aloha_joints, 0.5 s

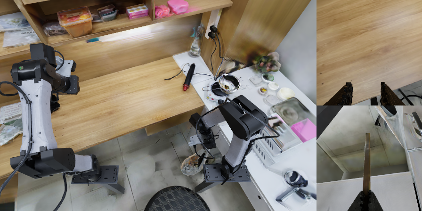R joints 28 104 32 -33 15 -61, 159 -278 -65, -10 -35 -93, 99 -1 -10, 5. L joints 13 77 98 -83 6 10, 276 356 306, 46 1 -89, 1 -100 0, 29. Camera -162 17 857, 54 -1 -84, -1 -100 0
[0.219, 1.344, 1.706, -1.454, 0.102, 0.178, 0.31, 0.492, 1.816, 0.565, -0.577, 0.266, -1.063, 0.06]

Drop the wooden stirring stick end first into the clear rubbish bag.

[0.219, 1.344, 1.706, -1.454, 0.102, 0.178, 0.32, 0.505, 2.420, 0.585, 0.078, 0.293, -1.024, 0.02]
